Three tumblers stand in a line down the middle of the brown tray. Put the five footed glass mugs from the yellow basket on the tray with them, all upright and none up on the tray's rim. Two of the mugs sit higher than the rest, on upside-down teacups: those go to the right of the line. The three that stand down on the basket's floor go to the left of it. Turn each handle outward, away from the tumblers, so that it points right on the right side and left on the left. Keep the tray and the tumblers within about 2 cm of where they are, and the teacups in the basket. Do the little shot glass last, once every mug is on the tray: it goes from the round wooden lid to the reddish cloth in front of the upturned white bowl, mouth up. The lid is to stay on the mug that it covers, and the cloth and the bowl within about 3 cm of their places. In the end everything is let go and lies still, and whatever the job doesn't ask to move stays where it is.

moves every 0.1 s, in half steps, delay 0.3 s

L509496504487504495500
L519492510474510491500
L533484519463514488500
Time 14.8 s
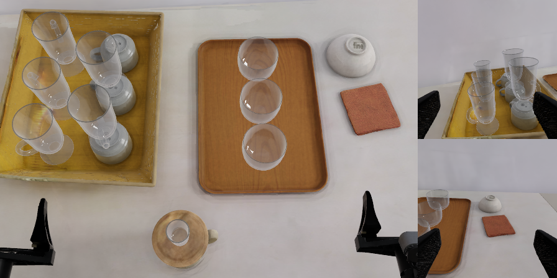C566 R575668299502521598600497498100 L425658295502507600599514497100

L540480526458516487500
L547482539457518489500
L551486548456522493500
L554490560459522501500
L534494544473520500500
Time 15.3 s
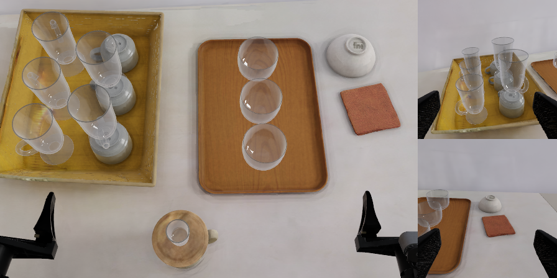C566 R575668299502521598600497498100 L430656299512530595599508486100

L531494548478526501500
L529496559480536500500
L535490576480548500500
L535486584488556501500
L526490580492556500500
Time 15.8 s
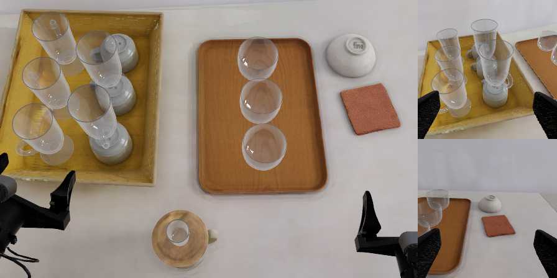C566 R575668299502521598600497498100 L436656309522552583596504472100

L517496568494552501500
L513498559496546501500
L510500545498538498500
L510496535500532498500
L506494529500526498500
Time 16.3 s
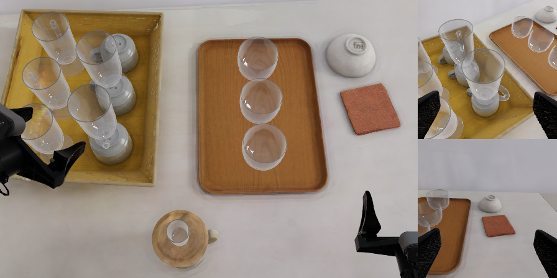C566 R575668299502521598600497498100 L440657325546561564581501441100

L506494525500522498500
L505494521502518498500
L504496518502518498500
L503496512502512498500
L505496513500512498500
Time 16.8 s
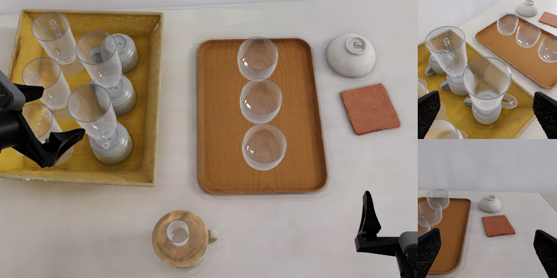C566 R575668299502521598600497498100 L440658332556562555570500428100

L505496513500514498500
L503496514500514498500
L504498507500512500500
L502498502502506500500
L502496500
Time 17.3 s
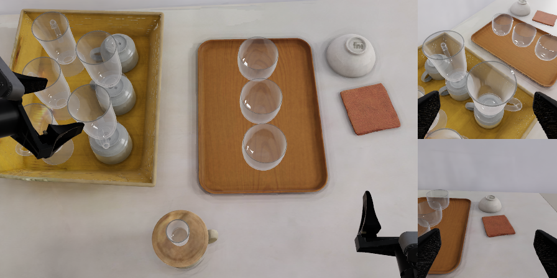C566 R575668299502521598600497498100 L441658335561561550564499423100

L502496500
L502496500
L502496500
L502496500
hold
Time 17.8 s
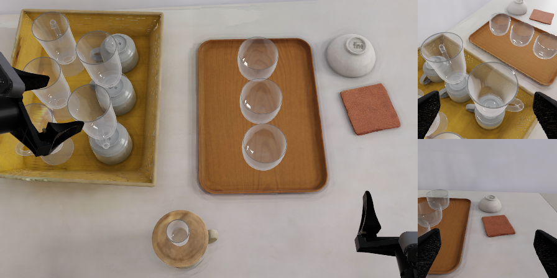C566 R575668299502521598600497498100 L441658335561562549563500422100

hold
hold
hold
hold
hold
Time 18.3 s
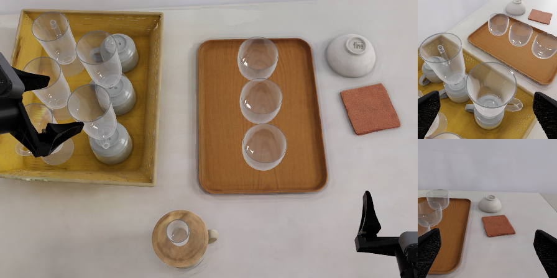C566 R575668299502521598600497498100 L441658335562561549562500421100

L514516509500510500500
L526534517500520500500
L536550523500530500500
L545554521500538500500
L542548515500534500500
L539542510500526500500
L530532508500514500500
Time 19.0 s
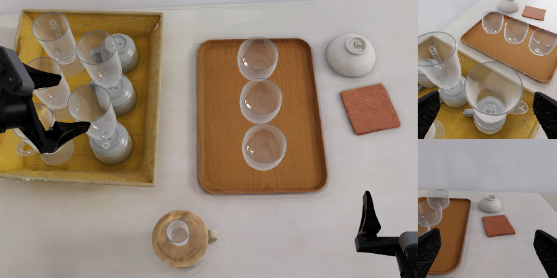C566 R575668299502521598600497498100 L444665339568561540551499414100

L526524505502508500500
L515512505502504502460
L509508502502500502460
L504506501500500502467
L502506502500498502482
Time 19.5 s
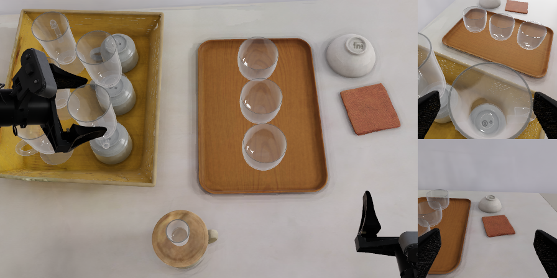C566 R575668299502521598600497498100 L450671340573561532541499409086

L502506502500498502481
L502506502500498502481
L502498500
L502490500
L504470499
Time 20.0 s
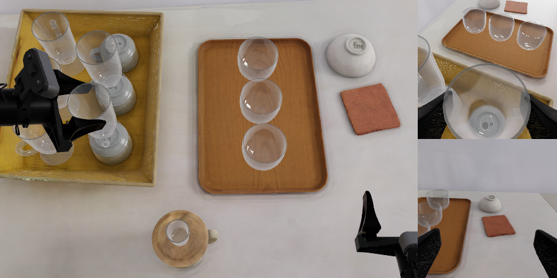C566 R575668299502521598600497498100 L450671341573561532541500409072

L509450502498498502490
L537422510495490507490
L567398518496484511490
L593392525498476509490
L604398526499472506490
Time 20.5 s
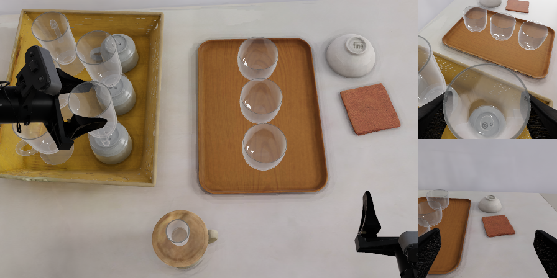C566 R575668299502521598600497498100 L452669341570564532543498410072

L594416527501472504490
L583426525502472502490
L571432525506474501490
L571438525506474499490
L573444527508476498490
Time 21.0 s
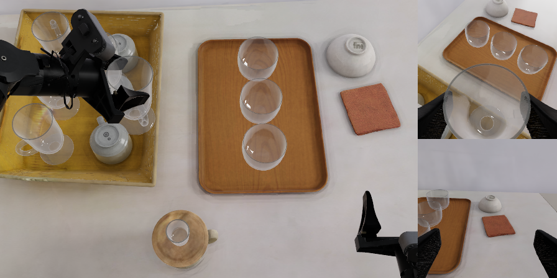C566 R575668299502521598600497498100 L473655345561570537554496416072

L574446529508476498490
L576446528509476496490
L577444526511476494490
L577444526513476493490
L581446523514476491490
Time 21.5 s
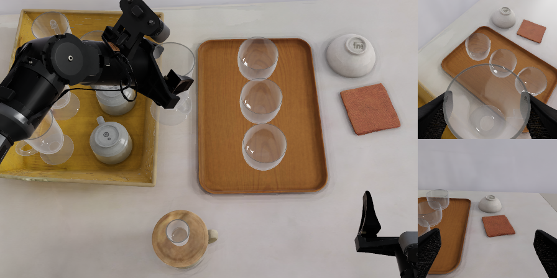C566 R575668299502521598600497498100 L489651348554573542564497423072

L581446523516474490490
L580446521516474490490
L582450519518474488490
L583454517518474488490
L581456513518474488490
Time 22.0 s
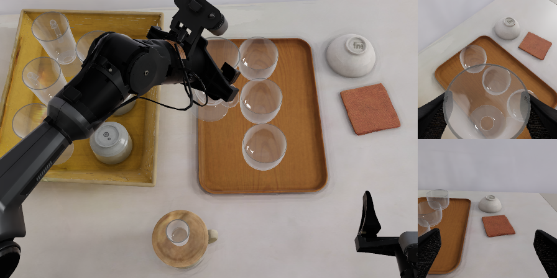C566 R575668299502521598600497498100 L507650349547573550574498433072

L580462511520472487490
L575470506520470487490
L573476505520470487490
L567486506520472487490
L562492505522472487490
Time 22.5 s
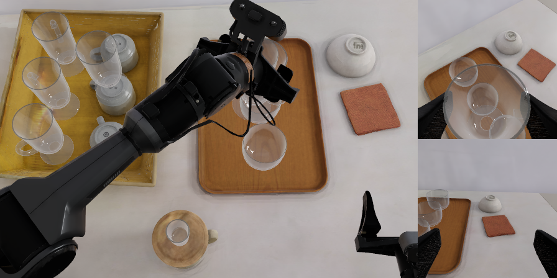C566 R575668299502521598600497498100 L525653349538570561584500446072

L557494506522472487490
L535476509520480487490
L526474509518484488490
L519472512518486488490
L519472512520486489490
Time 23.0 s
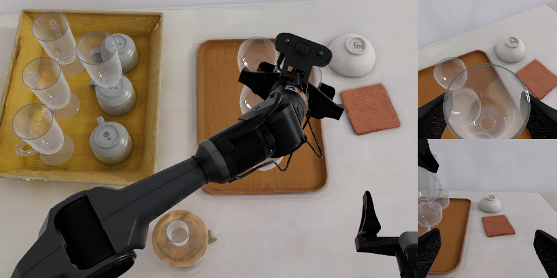C566 R575668299502521598600497498100 L539664347528565570592502462072

L519474510518488490490
L514468509516492490490
L510462510516492490490
L506456511514494491490
L506460511512494491490
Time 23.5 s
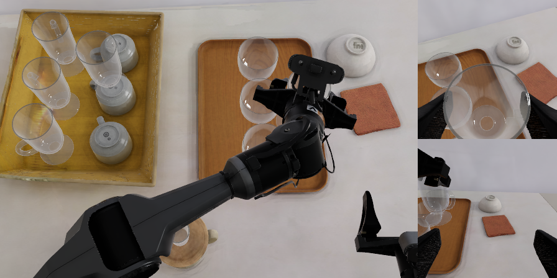C566 R575668299502521598600497498100 L543670347524562575595503468072

L504462509513494493490
L504458509514494491490
L505454511516496490490
L505448511514496491490
L503446512515498493490
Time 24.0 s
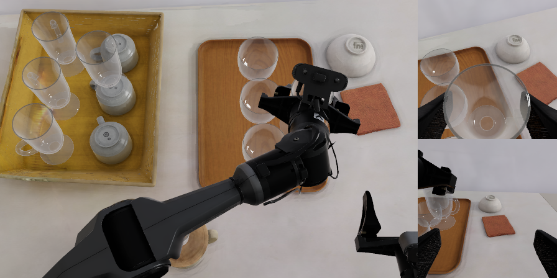C566 R575668299502521598600497498100 L545674347522561576596502471072

L502444510513500493490
L500442510513500493490
L498440511513498493490
L498440511513498493490
L498444509511498494490
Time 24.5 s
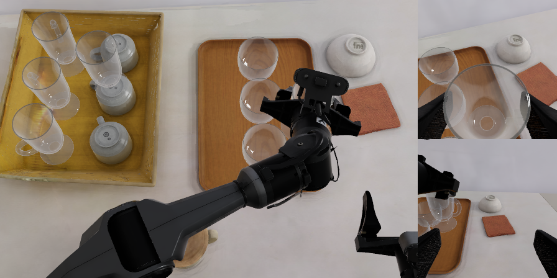C566 R575668299502521598600497498100 L546675347521560577596502472072

L497458507509500494490
L498472502505500495490
L500488500
hold
L502510500
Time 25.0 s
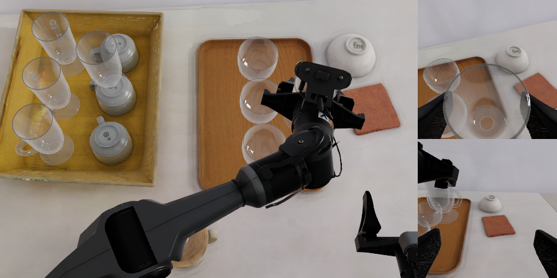C566 R575668299502521598600497498100 L545668349522555581596501473072

L502510500
L504506499
L504502499
hold
hold
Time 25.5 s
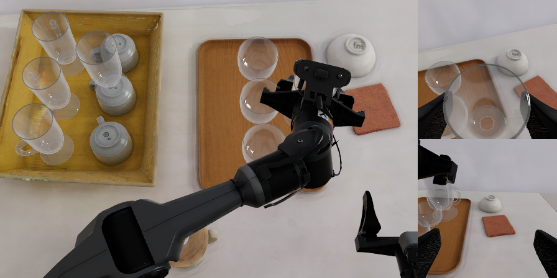C566 R575668299502521598600497498100 L545668349522555581596501473072

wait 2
L502514500498498500490
L502526498
L503554503494488501490
L504578507490482502490
L500586510487478505490
L490584510487478505490
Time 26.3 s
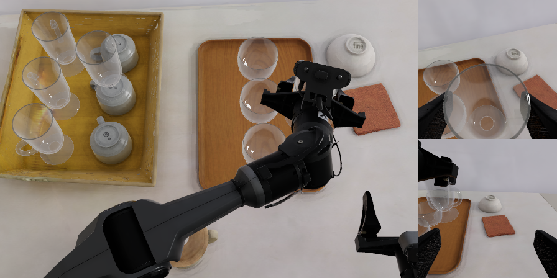C566 R575668299502521598600497498100 L546670349522555580596499474072

L484572512487480505490
L484554512491486504490
L481542514495490503490
L481530514497492503490
L481524514498494502490
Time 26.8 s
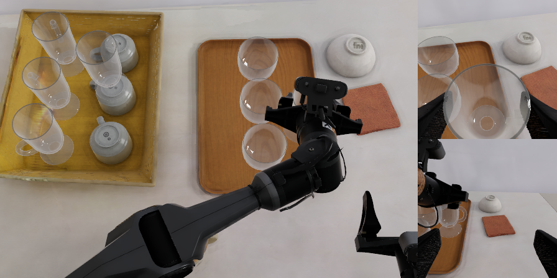C566 R575668299502521598600497498100 L547686350513561579599499485072

L485518514498496502514
L486516511499496504512
L486516509499496504509
L485522507497496505500
L483528506495496505500
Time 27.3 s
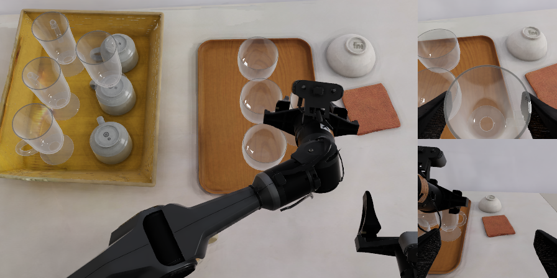C566 R575668299502521598600497498100 L547687351512560579599499486083

L484532503495496507500
L486506493495502505500
L490476482497510505500
L472440473497506503506
L459410472496500501506
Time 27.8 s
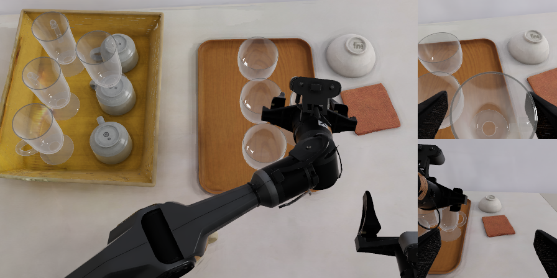C566 R575668299502521598600497498100 L545687352511561579599500486083

L441416482496492499509
L426440492494486499507
L416470500490482502500
L409492506489480505500
L404496509489478505500
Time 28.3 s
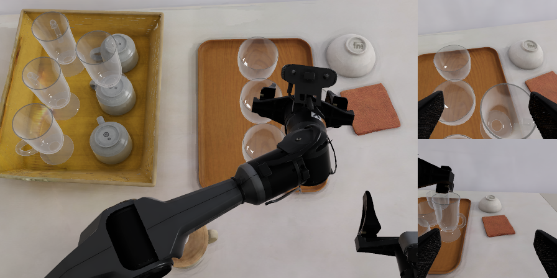C566 R575668299502521598600497498100 L538671348513561578599498484094

L405494506490478502500
L405494506490478502500
L405494506490478502500
L407496506490478502500
L405498506492478502500
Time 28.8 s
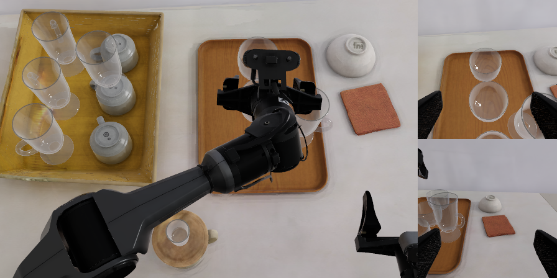C566 R575668299502521598600497498100 L521667351503564577600499496095

L405498504492480502500
L407498504492480502500
L407496506492480500500
L407496504492480500500
L409498504492480500500
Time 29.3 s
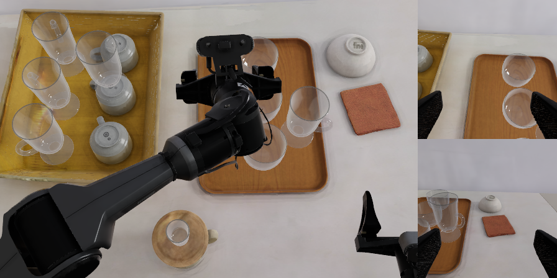C566 R575668299502521598600497498100 L502663353493566575600500509095

L409498504492480500500
L409500504492480500500
L409500504492480500500
L409500504492480502500
L409500504492482502500
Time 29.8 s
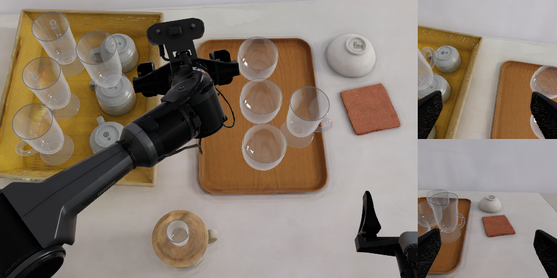C566 R575668299502521598600497498100 L484660356485568572598499521095

L412502501492484502500
L438506497492488502500
L448506497494490501500
L452508498494490501500
L454508498494492501500
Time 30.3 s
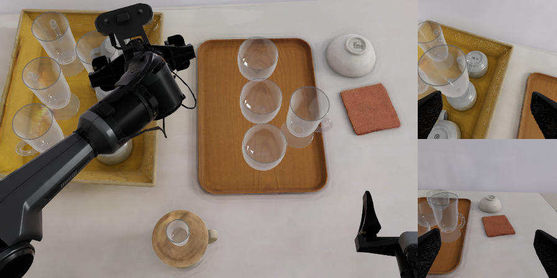C566 R575668299502521598600497498100 L466658358476569568594499534095

L459506499494492501500
L467508499494494501500
L475508497494496501500
L479510496494498501500
L481510496494498499500
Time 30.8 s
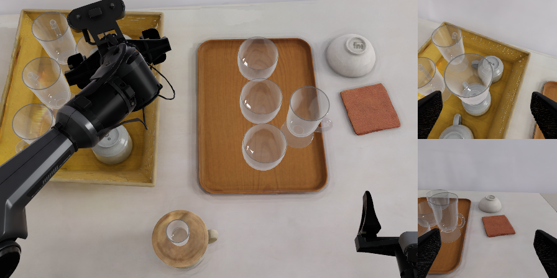C566 R575668299502521598600497498100 L458657359472569566592499539095

L483508498
L483508498496498499500
L487508497
L493510497
L497510497
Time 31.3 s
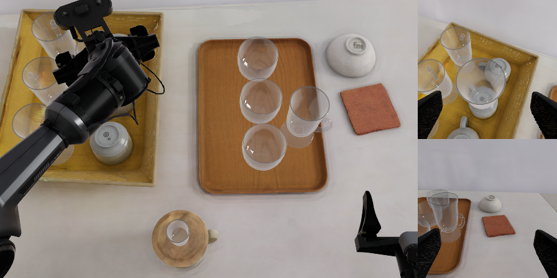C566 R575668299502521598600497498100 L454657360470570565591500542095

L501510496
L501510496
L501510496
L501510496
L501508496
L502506498
hold
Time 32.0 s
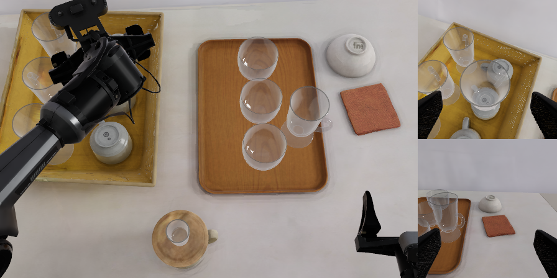C566 R575668299502521598600497498100 L453657360470571564591500542095

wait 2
L493518514500494500500
L483536526500488500500
L478554538500486500500
L477560546500488500500
L481550543502492502500
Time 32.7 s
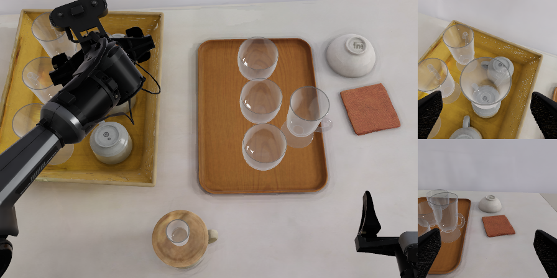C566 R575668299502521598600497498100 L452660360469572563590501543095

L484542540
L489528533
L491520526
L496510517504500501460
L499504513504500501460
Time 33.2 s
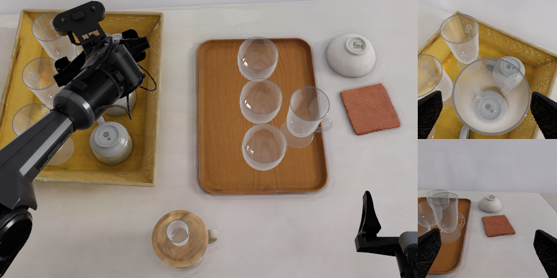C566 R575668299502521598600497498100 L448671367466572560588501548095

L500502508502500502472
L497502505502498502483
L497502505502498502483
L497502505502498502483
L499494504
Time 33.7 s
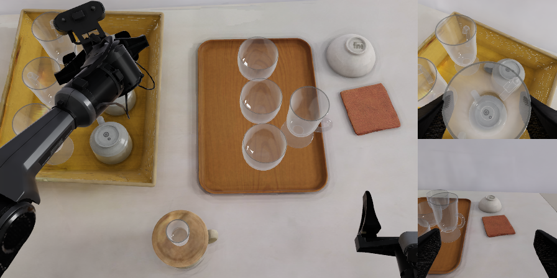C566 R575668299502521598600497498100 L447672368467572561588501548070

L498488502
L502468502
L506448499500502500490
L535420484500512500490
L559396469502522500490
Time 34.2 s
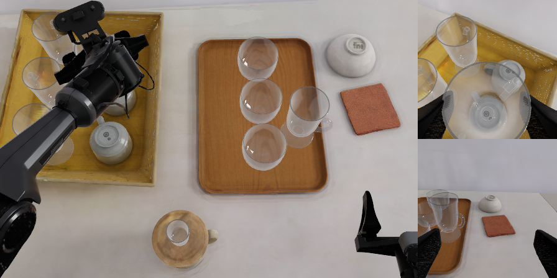C566 R575668299502521598600497498100 L447672369466571561588500548070

L577396459504528499490
L585406457505532497490
L579422460505530497490
L577436459503530497490
L578442456503530497490
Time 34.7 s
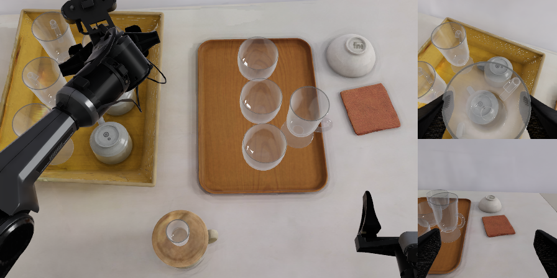C566 R575668299502521598600497498100 L457661364473573563593502537070

L578444456503530497490
L580446456503532497490
L580448456503532495490
L580450456503532495490
L582452455505532495490
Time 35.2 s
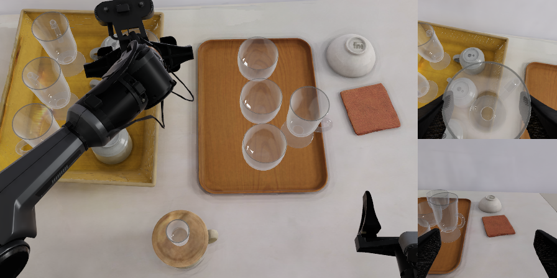C566 R575668299502521598600497498100 L473656356486574566598503518070

L584452453505532495490
L582452453505532495490
L584450453505532493490
L584452453505532493490
L582454453505532493490
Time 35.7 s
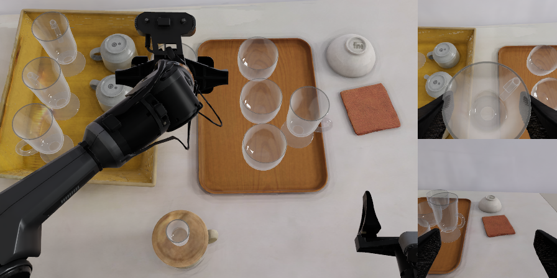C566 R575668299502521598600497498100 L489654348499575566600504497070

L584460453505532493490
L588466452505534493490
L588468454505534493490
L593470455504534491490
L594470455504534491490
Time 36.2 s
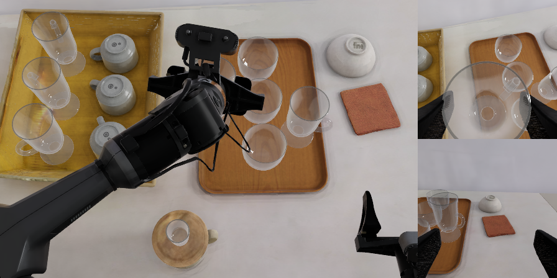C566 R575668299502521598600497498100 L504652339512576564597503478070

L593472455504534489490
L594476455504534489490
L595480457504534489490
L593482457506532489490
L593492465505532487490
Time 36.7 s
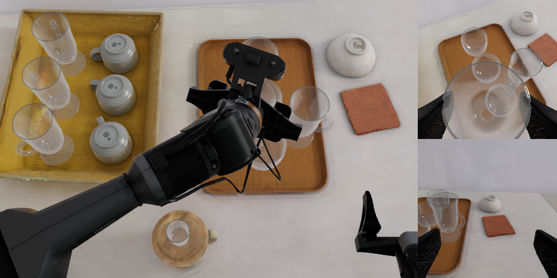C566 R575668299502521598600497498100 L520654331525577559591502459070

L592500472507530486490
L589502478507528486490
L579504487508524488490
L566500492508520488490
L554492496510516488490
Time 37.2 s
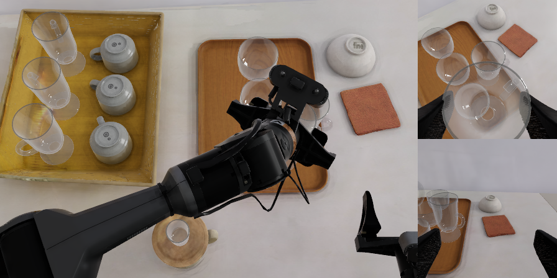C566 R575668299502521598600497498100 L535661325536577553583501444070

L547484498510514488490
L543476499510512488490
L538470498510512488490
L532464497508510488490
L530462497508508488490
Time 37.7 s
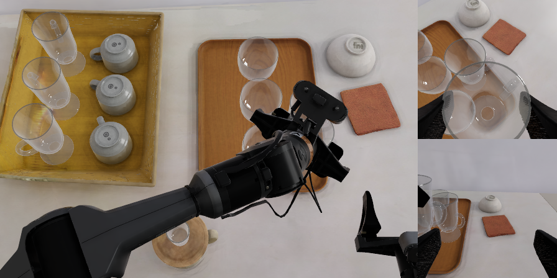C566 R575668299502521598600497498100 L542670325539576551578501438070

L529464500508508488490
L529468500508508488490
L529474500508508490490
L524470499508508490490
L520460500508506488490
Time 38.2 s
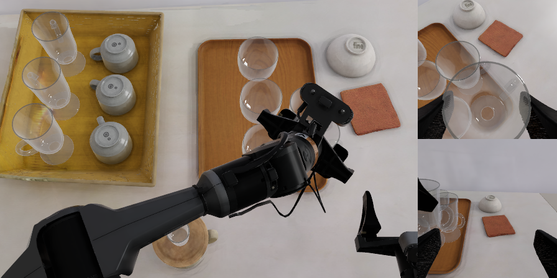C566 R575668299502521598600497498100 L545672326541576551577502436070

L518452500508506488490
L516450499508506488490
L516450499508506488490
L516452499508506488490
L514454499506504490490
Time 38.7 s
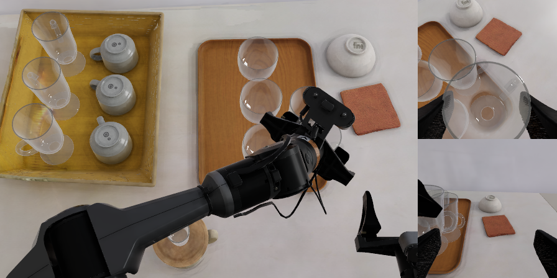C566 R575668299502521598600497498100 L546674326541576550576502435070

L510462498504502491490
L507474496503502495490
L503490495
L502502498
L500506498
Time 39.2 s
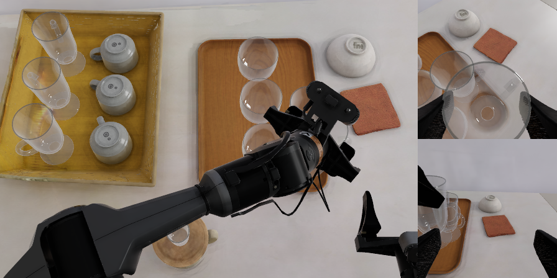C566 R575668299502521598600497498100 L548668326546572552575500434070

L498504500
L498504500
L498504500
L498504500
L498504500
L498504500
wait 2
L500514500500496500490
L500526502
L501546506500488500490
L504558507500486500490
L505558505500486500490
L503552505500492500490
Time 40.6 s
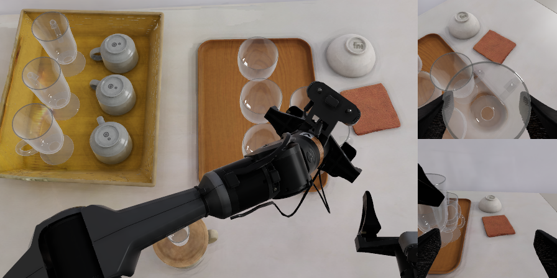C566 R575668299502521598600497498100 L548670326545572553576501435070

L503542505
L503534505
L501528506
L499526506
L497522507
